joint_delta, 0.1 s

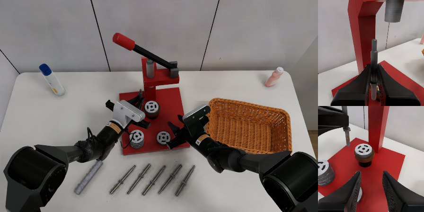R joints 31 107 -38 -3 -39 -2, 372 -62 121, 73 52 -45, 58 -81 0, 35. L joints -29 115 -46 6 -53 -2, 435 61 164, 83 -52 -18, -53 -85 0, 10. Camera 6 5 927, 47 -1 -88, -2 -100 0

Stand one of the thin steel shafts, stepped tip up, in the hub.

R500500500500501500499 L479519472475494512490
